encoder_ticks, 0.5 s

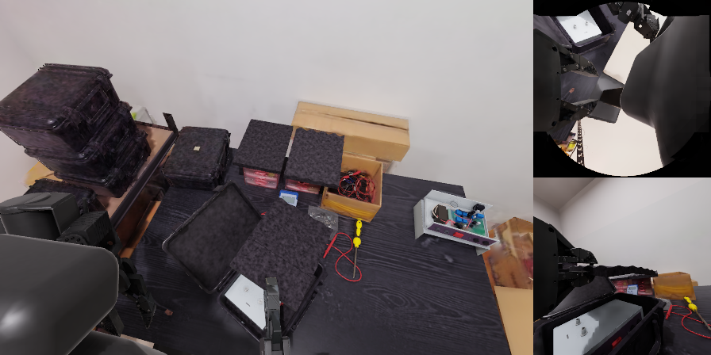R joints 75 -6 -16 -139 -107 23 30, 232 -218 221, 96 27 4, 0 16 -99, 18. L joints -51 61 -69 -156 10 24 -82, 84 59 225, -52 -31 -79, -44 90 -6, 59. Camera 89 -242 861, 58 13 -81, 21 -98 0
2899,1984,1870,465,826,2311,2389,18,1467,2744,1262,271,2162,2318,1121,59

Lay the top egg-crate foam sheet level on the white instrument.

3049,2015,2033,510,940,2247,2592,0,1467,2744,1262,271,2162,2318,1121,58
